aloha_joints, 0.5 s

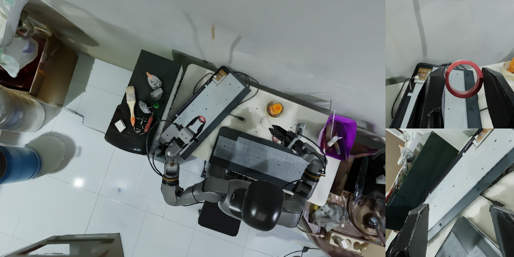R joints -35 -26 -5 0 82 72 14, 309 -19 158, 31 93 -22, 52 -35 -78, 47. L joints 33 45 62 -33 -66 30 -39, 223 277 224, 94 -34 -5, -34 -94 1, 27. Camera 75 248 1243, 10 5 -99, 35 -94 -1
[0.582, 0.783, 1.085, -0.569, -1.145, 0.523, -0.676, 0.33, -0.613, -0.462, -0.082, 0.006, 1.425, 1.261, 0.243, 0.57]

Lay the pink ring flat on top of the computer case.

[0.877, 0.869, 1.455, -0.422, -1.322, 0.810, -0.656, 0.00, -0.507, -0.548, -0.056, -0.197, 1.341, 1.245, 0.146, 0.59]
